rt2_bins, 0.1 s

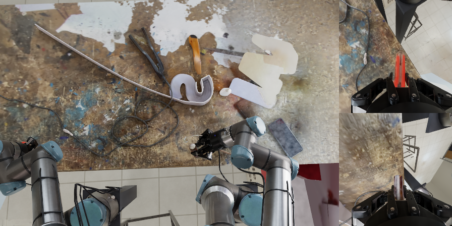R 233 -108 84, -20 67 -72, -91 14 39, 30. L 239 578 76, 1 0 -100, -84 54 -1, 42. Camera 150 3 1333, 19 -1 -98, -3 -100 0

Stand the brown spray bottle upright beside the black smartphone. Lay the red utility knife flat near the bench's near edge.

0 128 124 129 143 114 145 254 128 128 128 128 128 128 252
